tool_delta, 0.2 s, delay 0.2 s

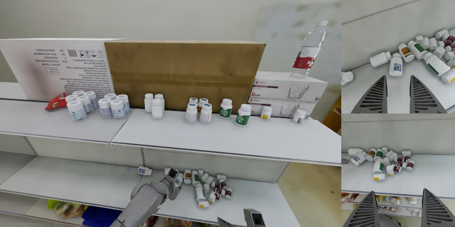R 282 725 293, -1 74 67, 100 2 -1, 119. L 23 755 477, 23 77 59, 86 12 -49, 61. Base. Camera 855, 0 50 87, 100 0 0

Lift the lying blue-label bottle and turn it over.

R500500500500500500500 L513498532504484510501 B500500500
